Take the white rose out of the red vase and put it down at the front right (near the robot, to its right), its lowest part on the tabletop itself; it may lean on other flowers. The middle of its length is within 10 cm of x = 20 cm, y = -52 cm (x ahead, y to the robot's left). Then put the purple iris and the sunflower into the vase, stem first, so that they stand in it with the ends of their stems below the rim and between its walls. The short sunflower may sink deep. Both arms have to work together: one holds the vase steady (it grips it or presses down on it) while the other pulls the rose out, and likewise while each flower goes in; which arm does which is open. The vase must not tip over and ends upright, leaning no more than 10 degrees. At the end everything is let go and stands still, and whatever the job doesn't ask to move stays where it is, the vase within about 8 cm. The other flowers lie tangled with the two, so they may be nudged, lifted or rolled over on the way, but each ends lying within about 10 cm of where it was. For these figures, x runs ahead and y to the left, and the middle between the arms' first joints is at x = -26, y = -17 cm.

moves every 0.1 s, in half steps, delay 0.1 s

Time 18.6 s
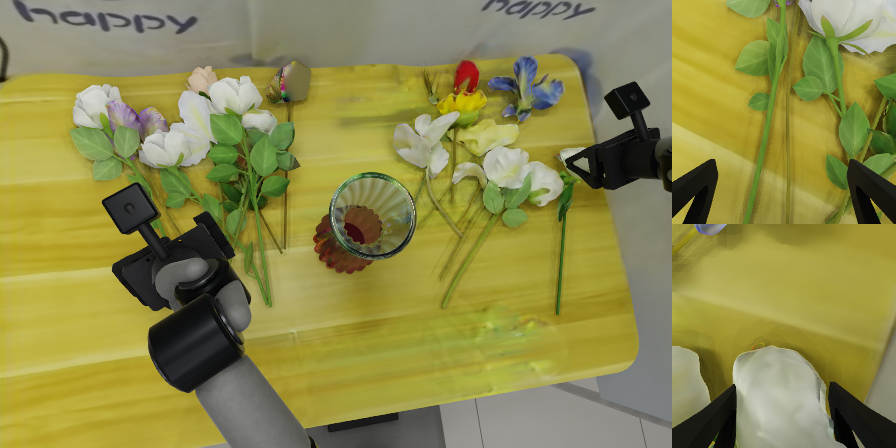C578 R630658308486594532592500539054e632579215 L467650270471584546584500554079e523612182

R496500502
hold
hold
hold
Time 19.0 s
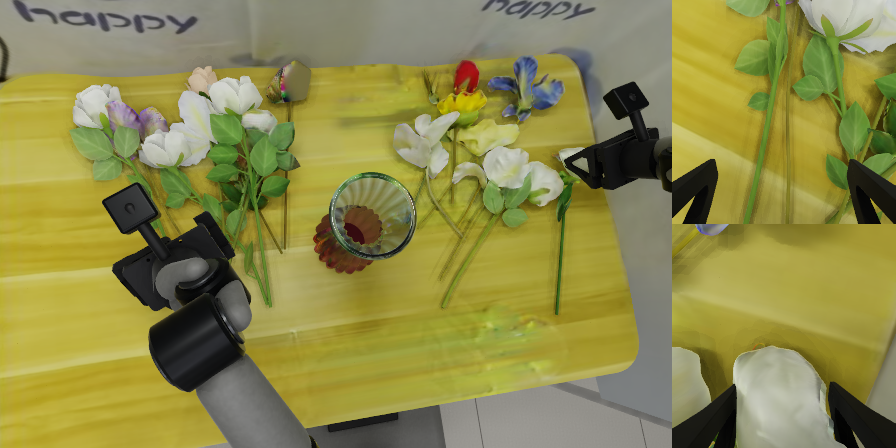C578 R630658309486594532592500539054e632579215 L467650270470584545584501554079e524612182

hold
hold
hold
hold
R500500500498500499521 L499514504492498494460
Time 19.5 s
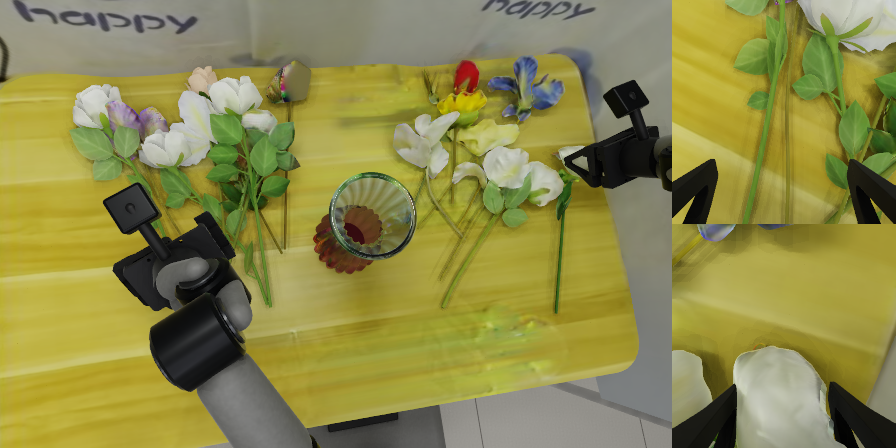C578 R630657309486593533592500540054e632579215 L467650270471584545584501554079e523611184

R500500500498500499521 L499530507484498488460
R503480492504500501514 L496532512480498487460
R506454489512500504500 L495526516481498488472
R515446484513502505500 L493524515483498489489
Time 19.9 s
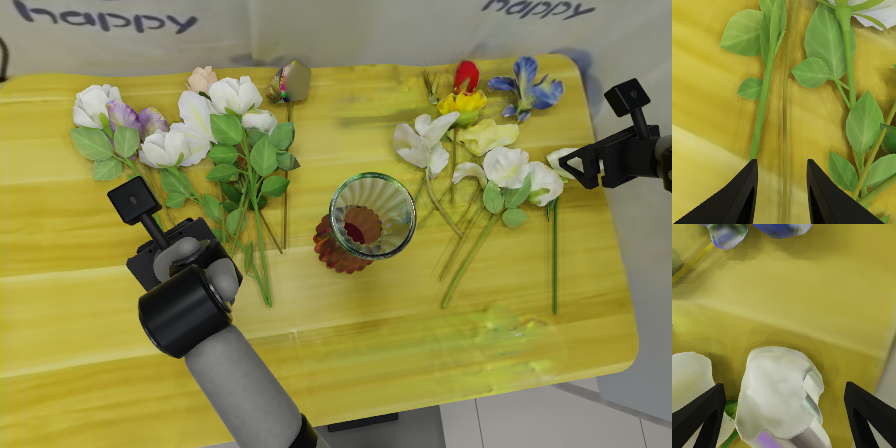C578 R626651310482591538591500542074e635581212 L468658271479592533583500555021e521607190

R531466473508504503500 L494520511486498492500
R527484475504504501500 L494512508491498495500
R515484481504502501500 L491510505
R511482486503502502500 L489512504
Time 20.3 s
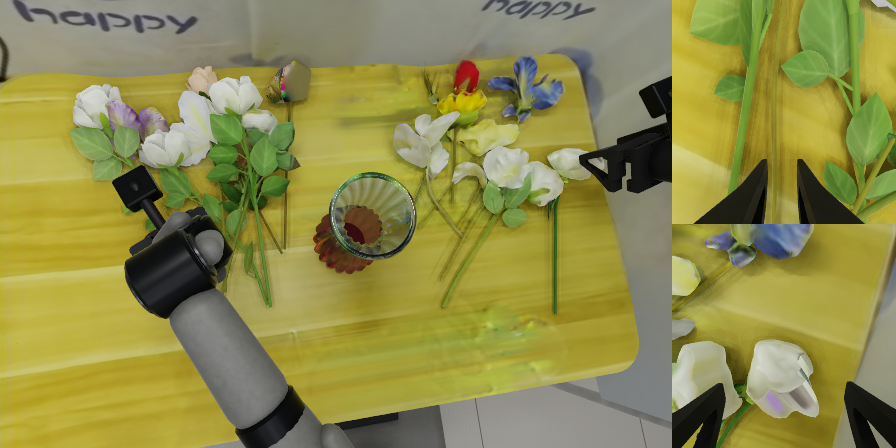C578 R629644307480588544591500541074e644584205 L468663273484595526583498556017e518601196

R513484487502502501500 L490514500
R515492491 L490508497
R509496492500502500500 L488506499
R509498492 L489508501
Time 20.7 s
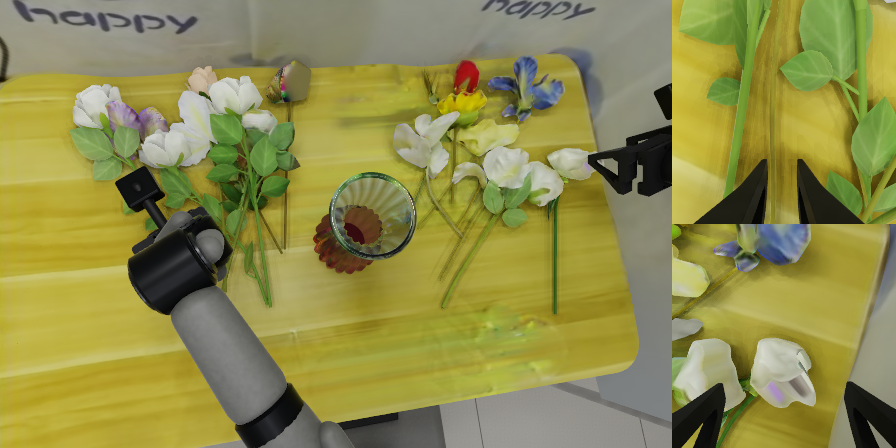C578 R630642306479587546591500541074e646584203 L468665273484595526583498556017e518601197

R509498492500504500500 L490510497
R511498493 L490508497
R511498493500502500500 L488506499e508496506
R509500495 L491508498e508496506
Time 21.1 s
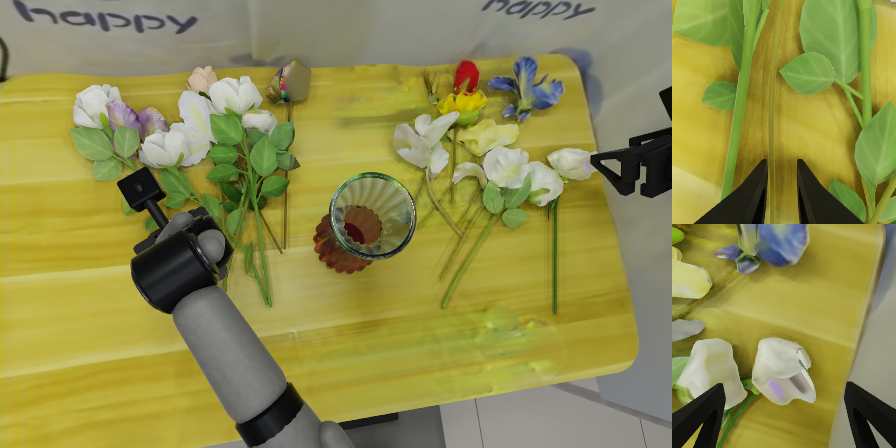C578 R630640305479586547591500541074e646585202 L467667272483595525583500556017e518600197

R509502495 L499506504
R505504496 L501504506
R507502498 L500504503
R507502498
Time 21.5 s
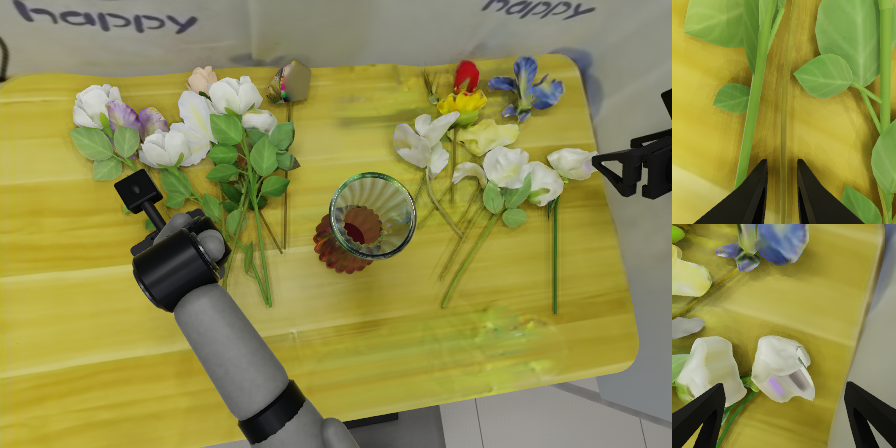C578 R630641305479586547591500541074e647585201 L467667272482595525583501556018e519600198

R506500499
R504500498
hold
hold
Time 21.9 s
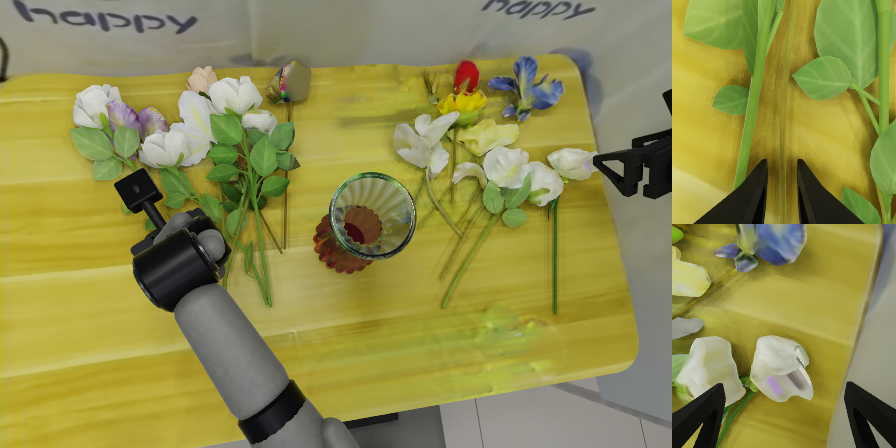C578 R631640305479586547592500540074e647585201 L467667272482595526583500556018e518600198

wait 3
L500502500
L498504499
hold
L500504497
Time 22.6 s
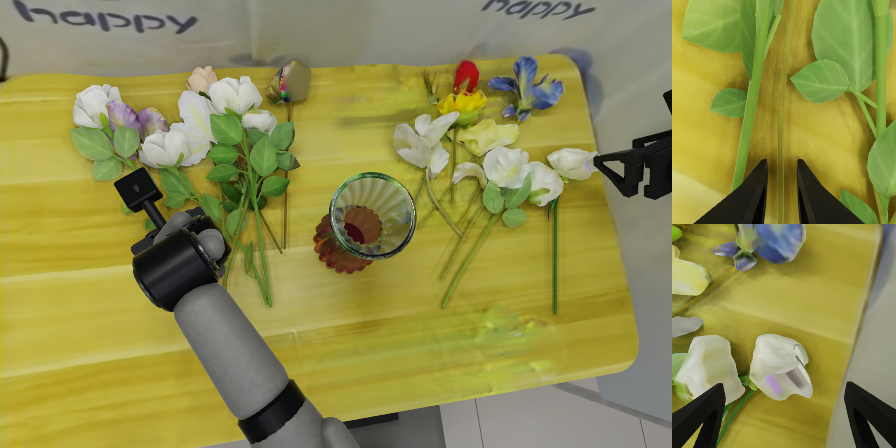C578 R631640305480586547592500540074e647585201 L467667273482595526583500556018e519600198

L500504497
L500504497
L500504497
L500504497
L500504497
L500504497
L500504497
L500504497
L500504497
L500504497
L500504497
R473490489506494505460 L500504497500500500483
R448478479513486510460 L500502497500500500483
R446482478510486510470 L498502493497500500493
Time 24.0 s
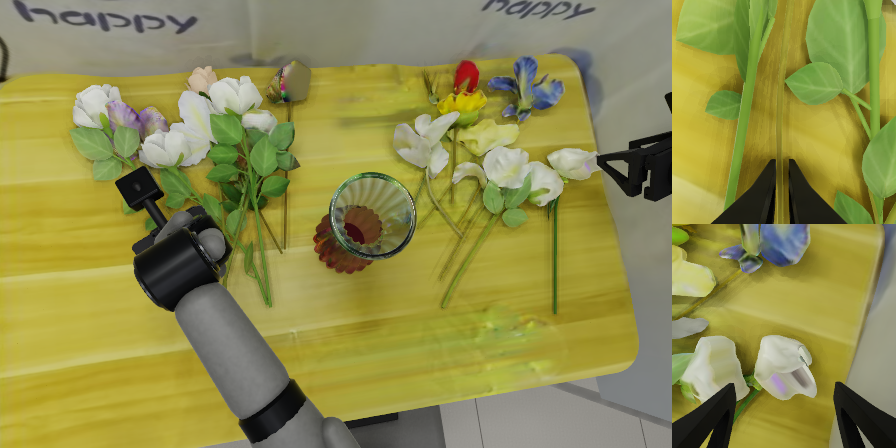C578 R625638302474583549589502545034e648587198 L467667274483595527583499556002e519600198

R450486479508486509491 L498502493
R445478480511484511500 L499502494
R444476484511486511500 L499502494
R445480480511486511500 L501490493506500505499
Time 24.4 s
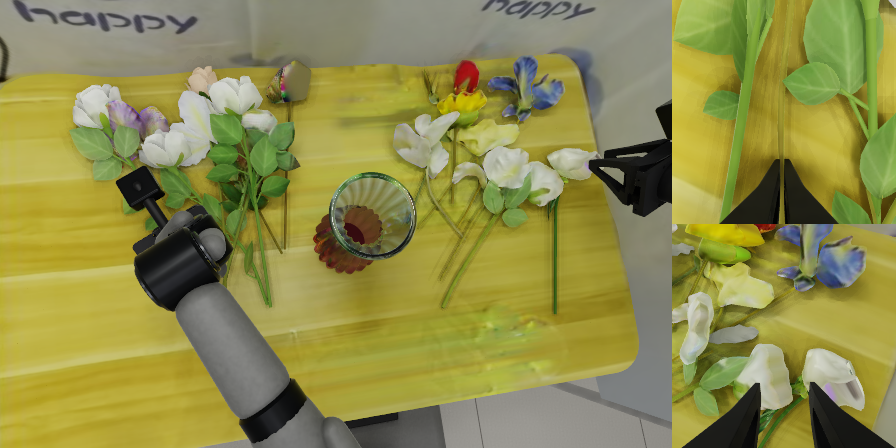C578 R616634299465578551585504552030e650590193 L467667274483595527583499556002e519601197

R439478478513484513500 L502476491513500510499
R443480479510486510500 L503480492514500508499
R443480479507486513500 L513474503515502507499
R440472479511486516500 L509462505518502509499
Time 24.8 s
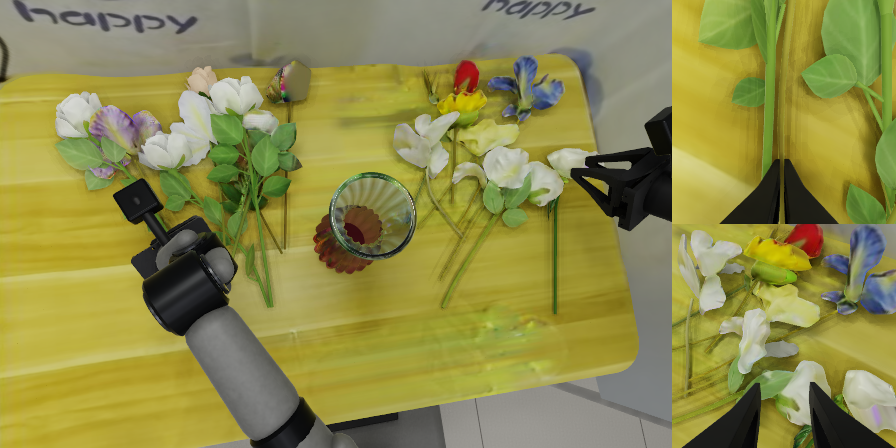C578 R605630294454571553580507560030e650593189 L467663270476591534583501556002e523607190

R444476481510486513500 L505462506515502509499
R443480479509486512500 L505462504515508507499
R436476475509486515500 L506452505518516509499
R437474476509486515500 L502454504518514509499
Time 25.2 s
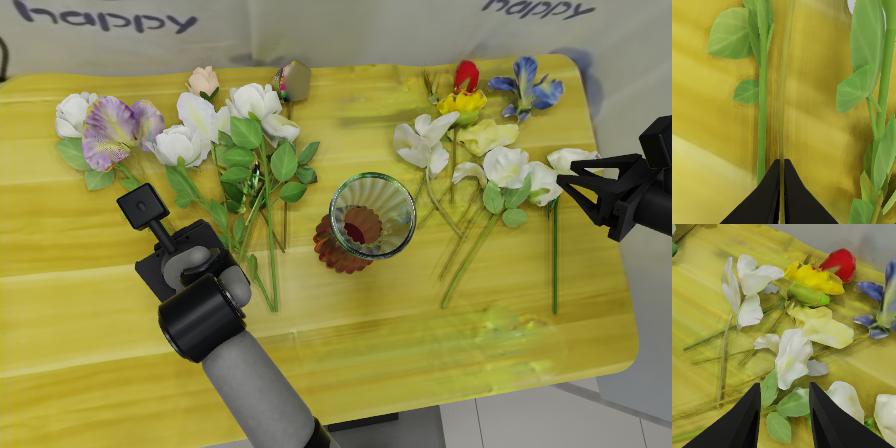C578 R595625290444564552574509567030e650595186 L468656270473585545586501551002e524611183

R442476477508488516500 L502460501517514508499
R434472474509486517500 L511458506517518508499
R439474478508486516500 L508456509517516508499
R440474479506488515500 L511464516519518502499
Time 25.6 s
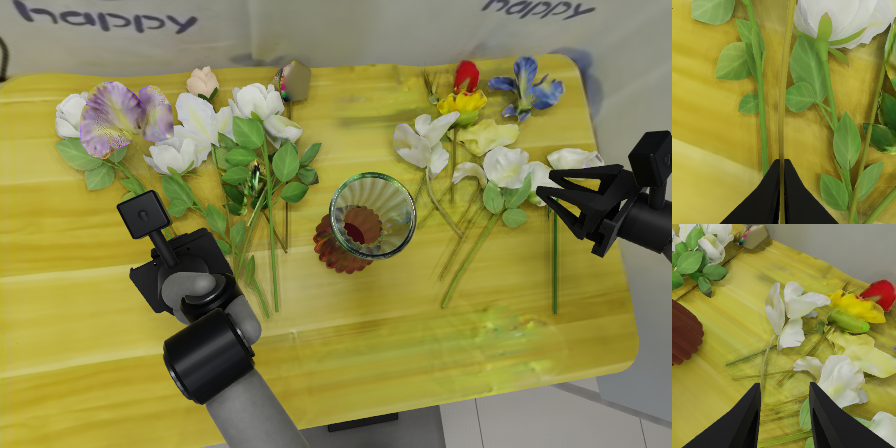C578 R586622286436557551568512572030e649598183 L469650270473580553590501544002e522615176

R434470474506488518500 L521472522522522497499
R437472474508488516500 L521474522520520498499e494508475
R441472474508488516500 L525476520518520499499
R438470472508488519500e495506494 L530474523521524499499
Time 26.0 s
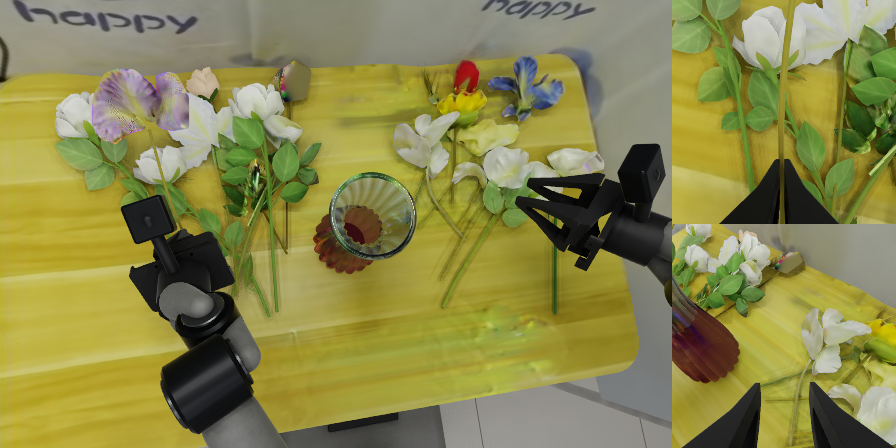C578 R574617281426548548561515578030e647600182 L473647273484573567595494530002e520617169

R440470473506488518500e498504496 L525476520518520499499
R447472474506492515500 L527476514520520498499
R444468474506492518500 L535470517522524497499
R445468473506492518500 L532474515520520498499
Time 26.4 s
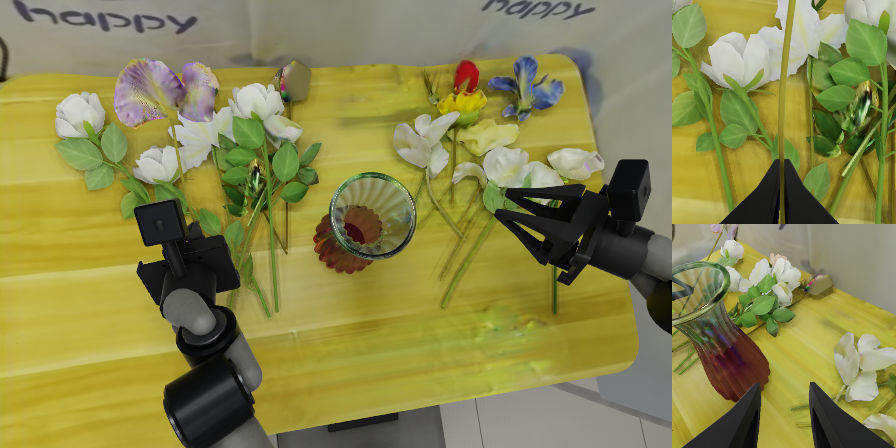C578 R565612276420540545555518582030e646601180 L478644274493565575598490517002e519618165

R445468473505492519500 L531474512520520498499
R444462471505492519500e492506497 L539466512522524497499
R448464472505494516500e497500500 L531470509518520499499
R453462473506494518500 L532472505518520499499
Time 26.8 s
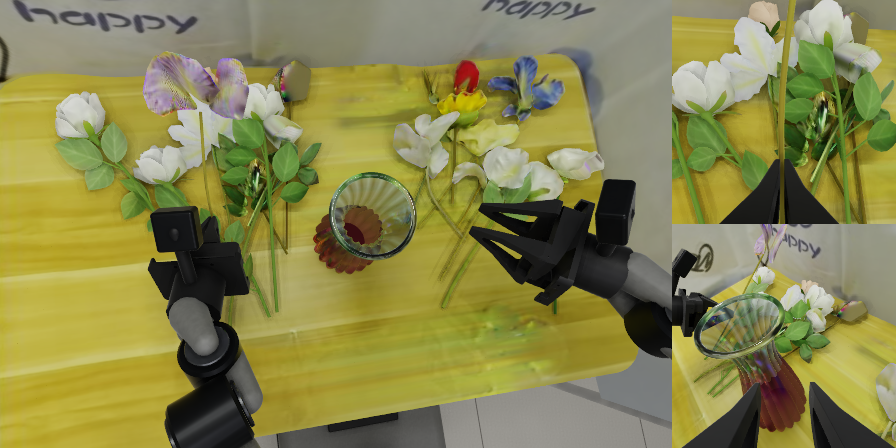C578 R554607270413528541548523585030e644604179 L484641275505556583599488502002e518620158

R449460471508494519500 L538466504522524497499
R452466470505494516500 L533468503520520498499
R453462469504496518500 L532470497518520496499
R454456472507500521500e491506495 L536464495522522497499
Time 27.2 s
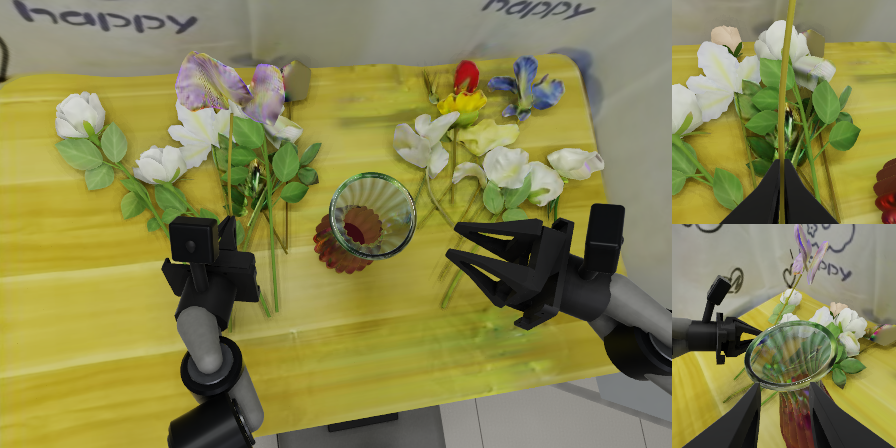C578 R547602265410520539543525587030e642605178 L490637275517547587598486488002e517620154

R455458470505498519500e497500500 L529468495520520498499
R464464472505498516500 L533468490520522498499
R468462475505500516500 L541460486525526497499
R465462470505498516500 L550454478528530497499
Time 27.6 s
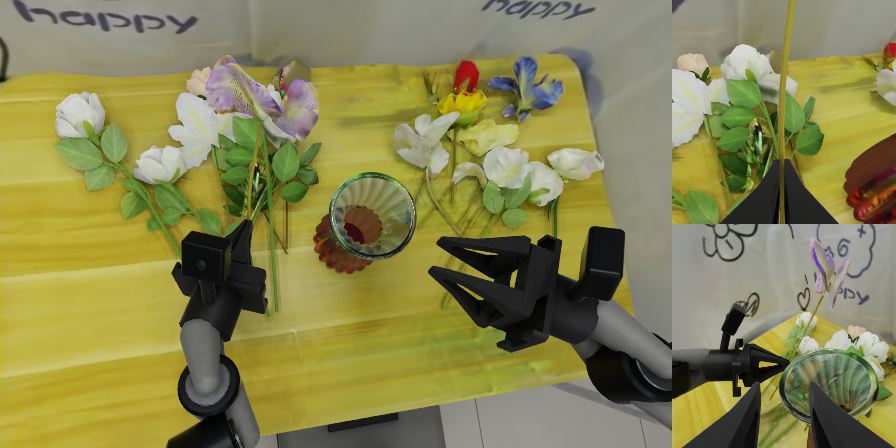C578 R537594257408507538538529588030e641606177 L498631272534532589594487469002e516620147

R476472482503500512500e500498503 L548460474525530497499e487498462
R489482494502502507500e511488511 L545458469527530498499e487496462
R494490498 L545456464528530497499
R499492504 L541460464525528497499
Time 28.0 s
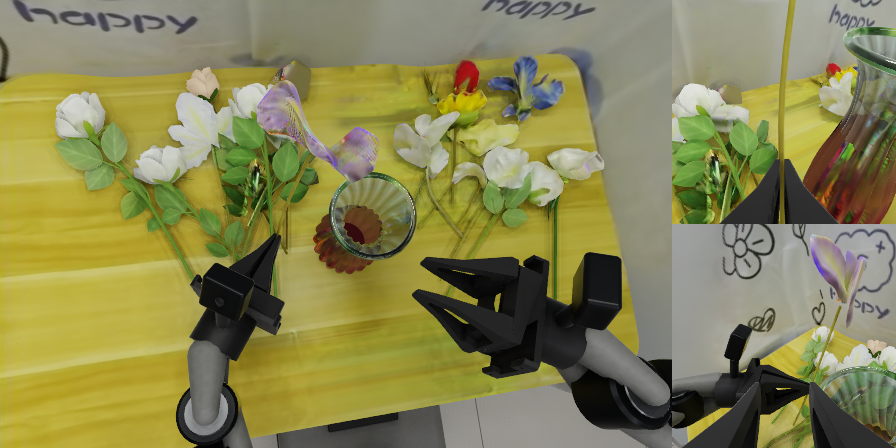C578 R535592255408503538537530588030e640606177 L506626266549518585587491451002e516620141

R500492503 L536466467522524497499
R499494502e518482516 L528470474518520499499
R499494502e521478519 L517480485511510499499
L513482487508508499499
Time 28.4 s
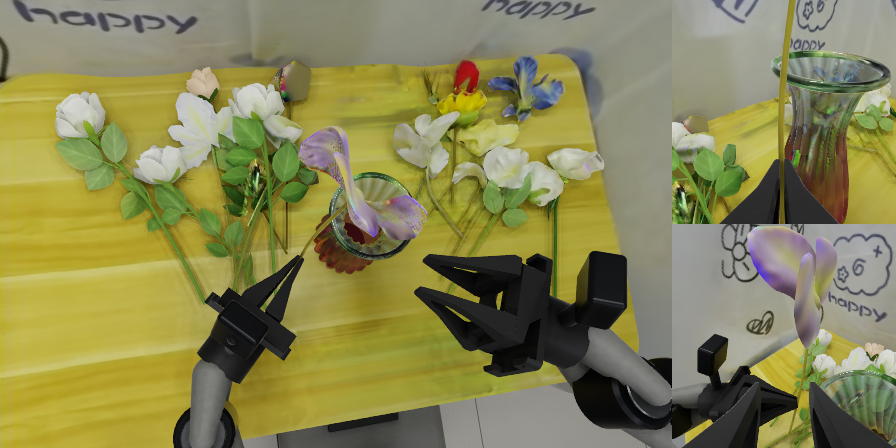C578 R535592255408502538537529588030e642605178 L511622261560509580580495440002e516620137

L514478485511510499499e489496489
L514478485511512499499e486496489
Re519476518 L513482487510510500499
Re522472520 L509486489507508501499
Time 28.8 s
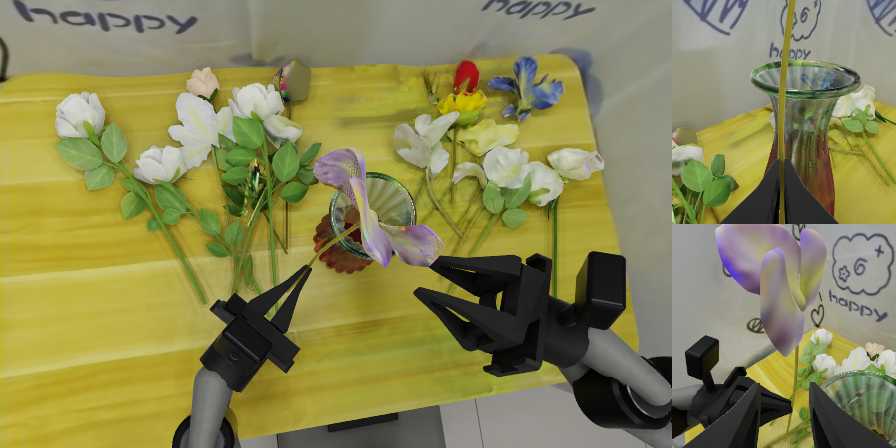C578 R535591256408501538537530588030e643603179 L513620258564504577577498436002e515619135

L507486491507506501499
L508484493508506499499
L509484492508506499499
Re518476516 L509486492507506498499
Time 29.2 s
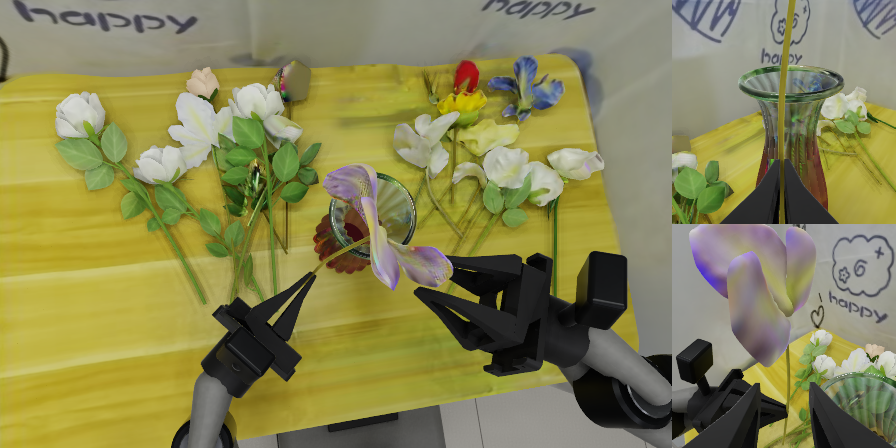C578 R535591256408502538537529588030e646600182 L514619256567502574574500433002e514619134

Re521472519 L508486493506504499499
L504488498e488498499
L503488500e488498499
L502488501
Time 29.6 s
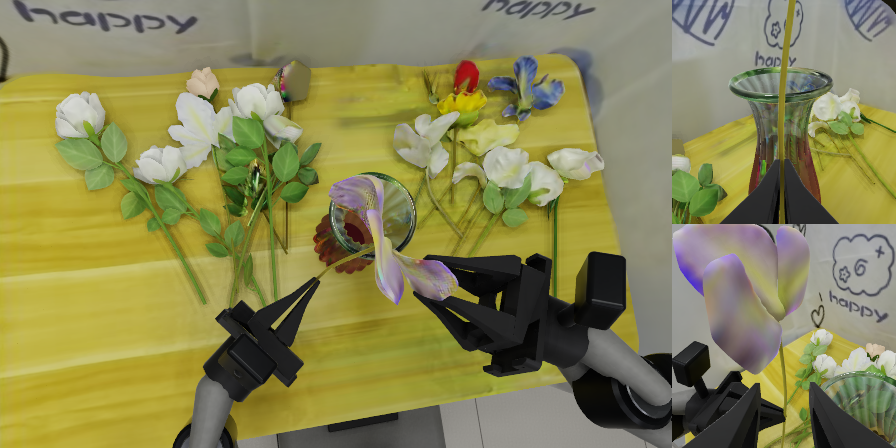C578 R535591255408502538537529588030e647598183 L515619255568501573573500432002e514619133

L500488503
L500488503
L500490503
L500492503
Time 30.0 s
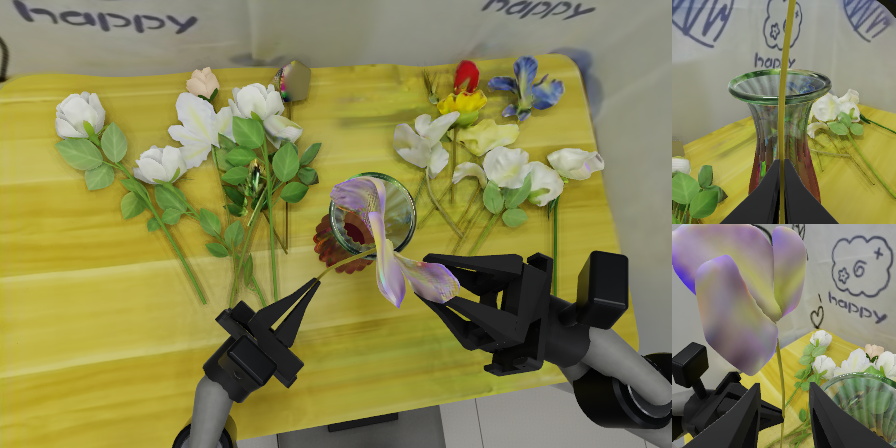C578 R535591256408502538537529588030e647598183 L515619255568500573573500432002e514619133

L500496503
hold
R482506504506494505500
R465514509514488511500
R454518510517486514500
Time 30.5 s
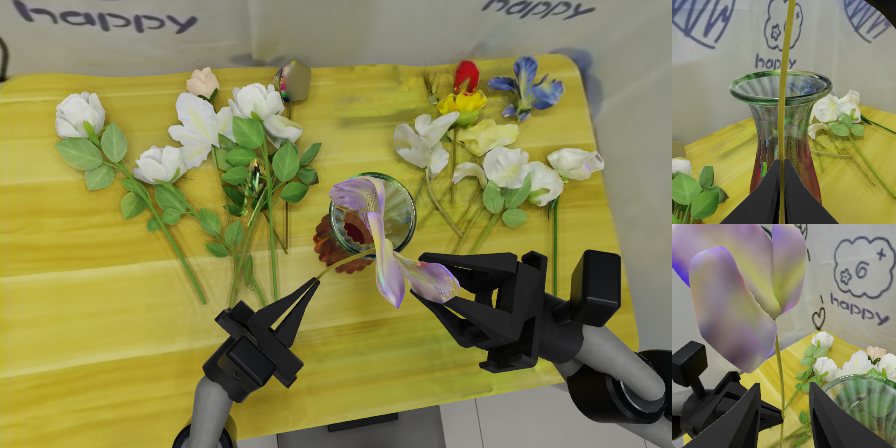C578 R531595257406496534532526591030e644599184 L515618255568500574574500432002e514619133

R453510509517486514500e457520520
R469498504511490509500e475506519
R474494508508494506500
R471490508508496506500
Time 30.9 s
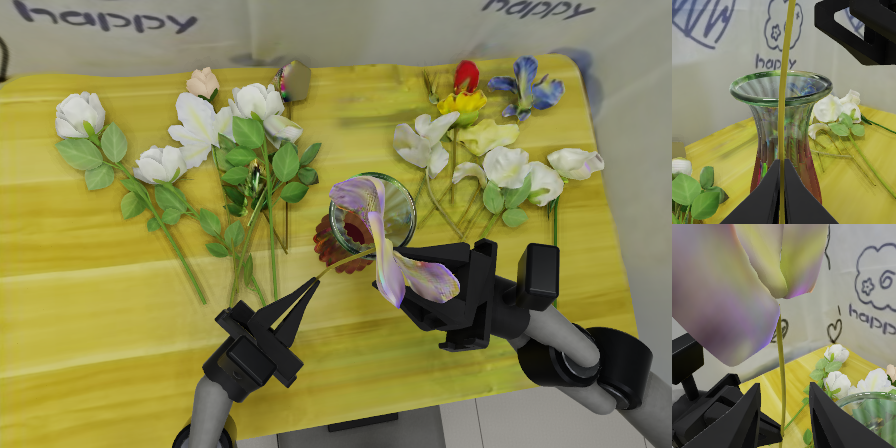C578 R526596258405490529526522594030e639602186 L515618255568500574574501432002e514619133

R467498507506494505500
R480496500503496502500
R485490503
R483492502
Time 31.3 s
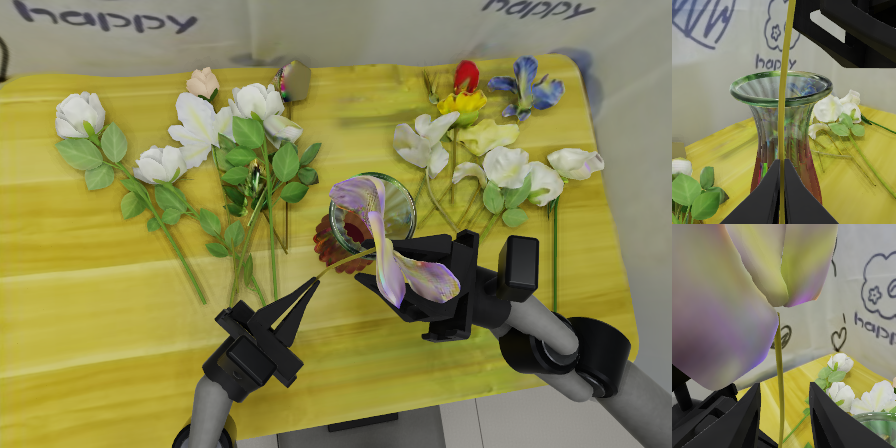C578 R522596259404488527524520595030e635603188 L515618255568500574574501432002e513619133

R480490502
R485498503
R485500503
R486500502
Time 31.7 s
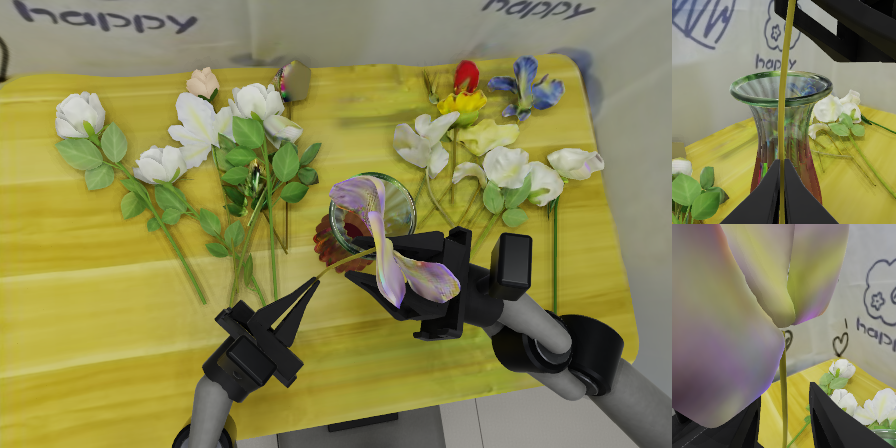C578 R519595260404487526524520595030e633604189 L515618255568500574574501432002e513619133

R486498502
R488498503
R492500501
R494500501
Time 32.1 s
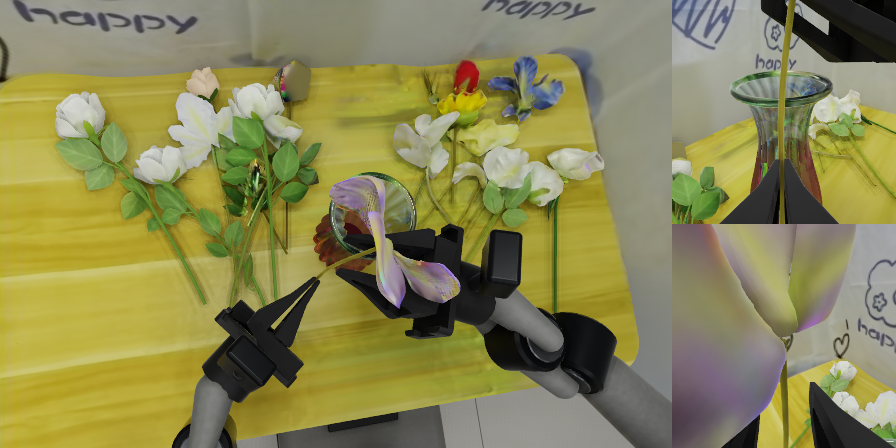C578 R518595260404487526523520595030e632604190 L515618255568500574574501432002e513619133

hold
hold
hold
hold
hold
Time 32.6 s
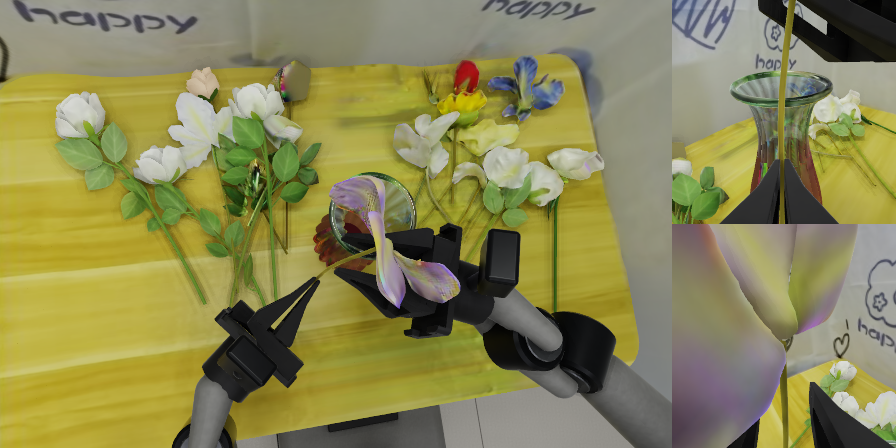C578 R517595260404487526523520595030e631604190 L515618255568500574574501432002e513619133

hold
hold
hold
R500500500500500500471
R500502500500500500471
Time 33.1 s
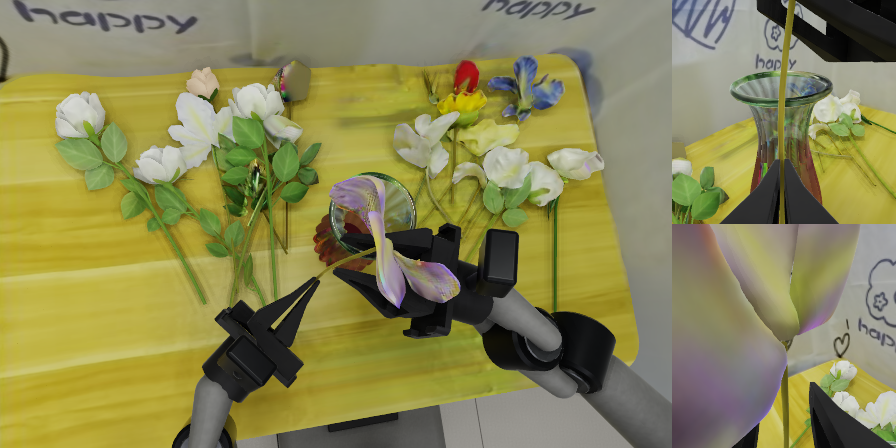C578 R517595260404487526523520595010e631604190 L515618255568500574574501432002e513619133

R500502500500500500484
hold
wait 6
L498500499500502500540
L498500499500502500540
